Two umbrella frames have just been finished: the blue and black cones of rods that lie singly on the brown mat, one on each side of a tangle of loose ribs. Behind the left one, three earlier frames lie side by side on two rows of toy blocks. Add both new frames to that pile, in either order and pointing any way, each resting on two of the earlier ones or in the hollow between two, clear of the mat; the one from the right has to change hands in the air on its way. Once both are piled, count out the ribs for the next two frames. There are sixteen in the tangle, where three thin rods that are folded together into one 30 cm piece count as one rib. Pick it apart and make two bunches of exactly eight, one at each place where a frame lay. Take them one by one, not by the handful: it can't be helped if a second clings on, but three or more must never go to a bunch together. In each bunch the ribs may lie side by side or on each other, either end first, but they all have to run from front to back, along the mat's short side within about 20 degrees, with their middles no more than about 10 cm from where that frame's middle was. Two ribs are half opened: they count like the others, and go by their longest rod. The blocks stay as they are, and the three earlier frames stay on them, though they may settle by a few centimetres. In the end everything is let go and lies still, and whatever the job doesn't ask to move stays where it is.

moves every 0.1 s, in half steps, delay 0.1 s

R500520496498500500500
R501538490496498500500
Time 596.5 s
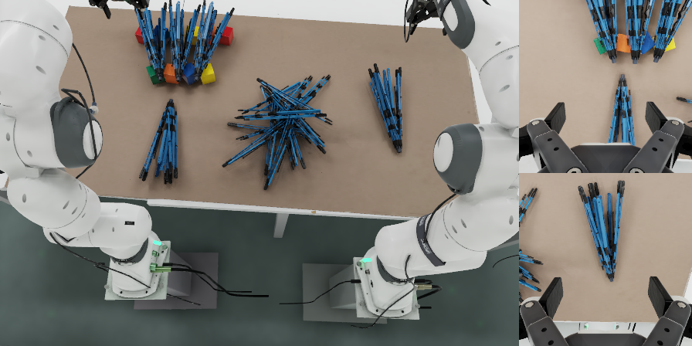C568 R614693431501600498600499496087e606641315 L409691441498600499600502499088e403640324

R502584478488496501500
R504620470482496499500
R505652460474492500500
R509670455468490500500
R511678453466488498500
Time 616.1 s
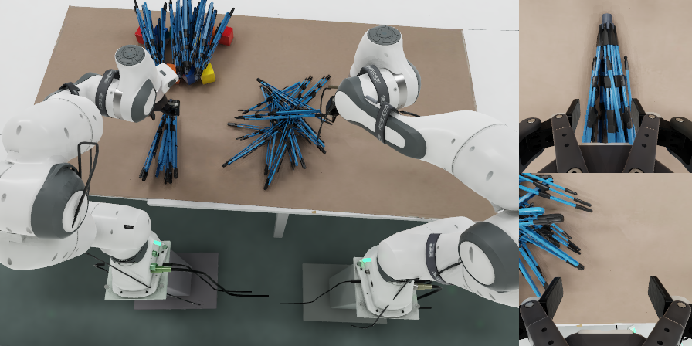C568 R567736387500600500600500492087e607638279 L422760403498600509600502498060e403638294

L503486484504502496500
L503486488
L503488492
L502494496
hold
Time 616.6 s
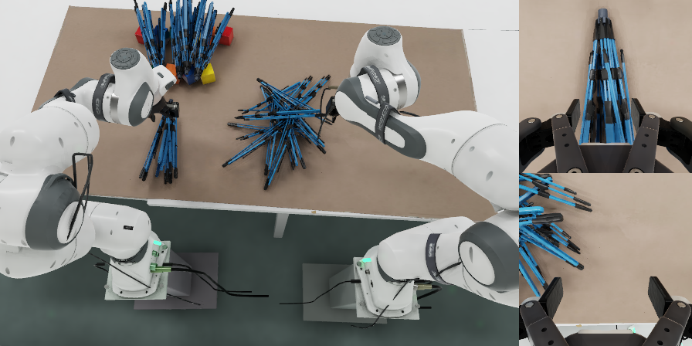C568 R567736386500600499600500492087e607638279 L422758401500599511600500497060e402639290

hold
L500504504
L500504504
L500504504
L500504504
L500504504
L500504504
L500504504
L500504504
L500502504498500500529
L500500504498500500529
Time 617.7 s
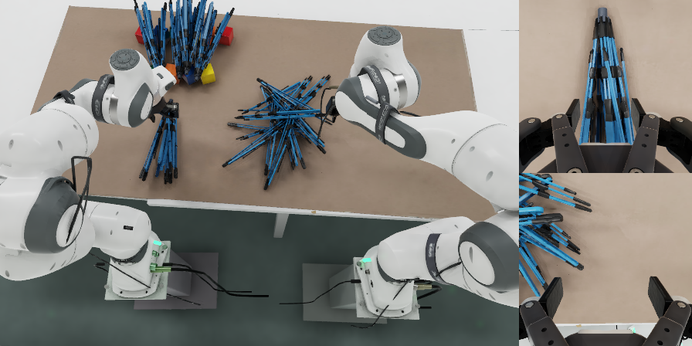C568 R567736386500600500600500492087e607638279 L422758400500599511600500497060e401639289

L501514508498500500527
L501528508500500500515
L501544510
L501554512
L499560510
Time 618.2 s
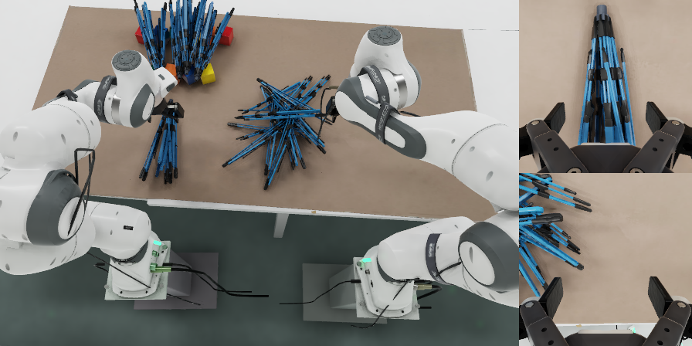C568 R567736386500600500600500492087e607638279 L422761401501600510600500497088e402638293

L498564506
L498558504
L496554504
L496534502
L494520500
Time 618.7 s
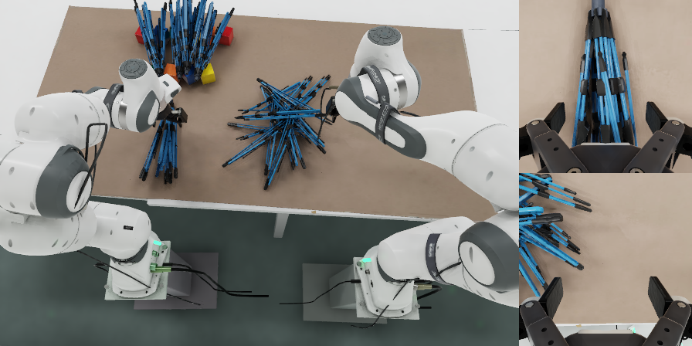C568 R567736386500600500600500492087e607638279 L423772403501600509600499497088e403638303

L494506498
L494500500
L494498500
L494498500
L494498498
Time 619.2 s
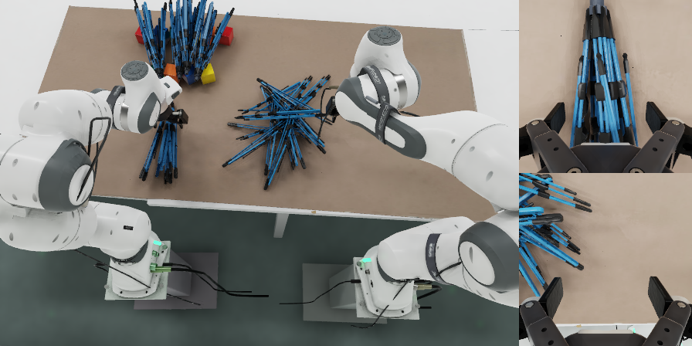C568 R567736387500600500600500492087e607638279 L423774403501600509600499497088e404638306

L494498496
L494498494
L496496496
L498494496
L500494498
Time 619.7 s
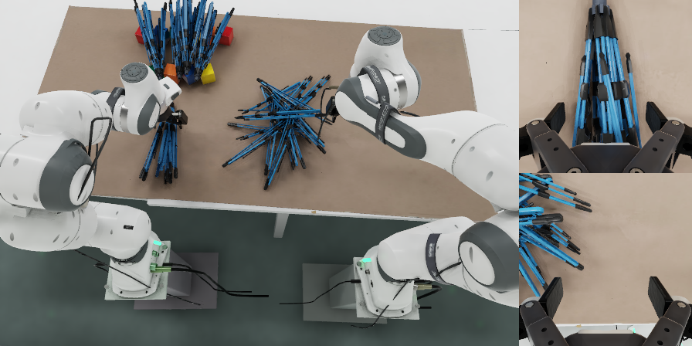C568 R567736387500600500600500492087e607638279 L423774403501599510600499497088e404638306

L500494498
L500494498
L498494496
L498496496
L500498496
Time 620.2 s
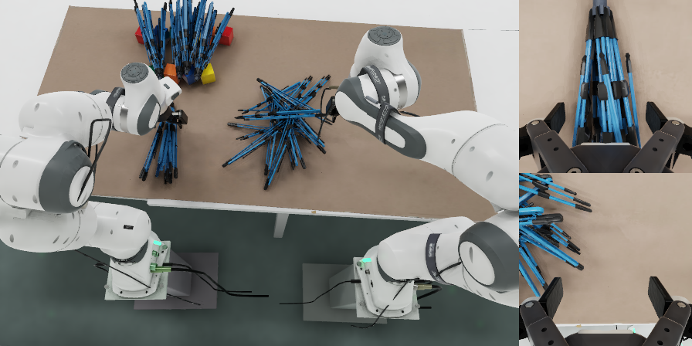C568 R567736387500600500600500492087e607638279 L423774403500599511600500497088e404638305

hold
hold
hold
hold
L500500500498500500460
L500500500498500500460
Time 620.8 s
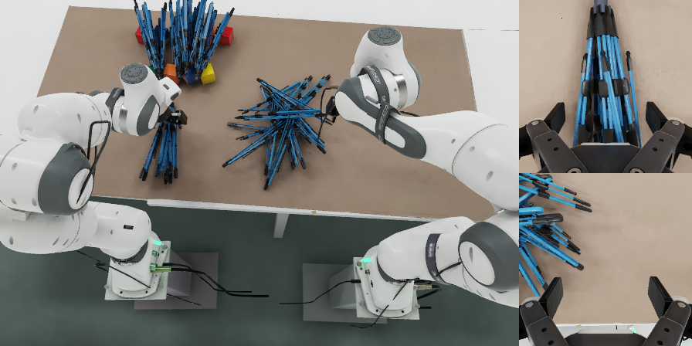C568 R567736387500600500600500492087e607638279 L422773402500599511600500497087e404638304

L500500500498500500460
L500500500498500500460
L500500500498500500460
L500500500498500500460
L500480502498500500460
